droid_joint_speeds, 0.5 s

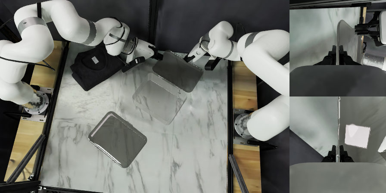R joints -49 9 -40 44 26 -239, 319 -208 69, -4 37 -93, -86 46 23, 7. L joints 35 36 -71 -119 37 -124, 306 -65 75, -6 -86 -51, -5 -51 86, 5. Camera -250 -28 1153, 30 2 -95, 11 -99 2

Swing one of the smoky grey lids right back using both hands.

[0.02, 0.07, 0.00, 0.13, -0.04, -0.11, 0.70, -0.02, 0.03, -0.03, 0.06, -0.05, -0.23, 0.98]
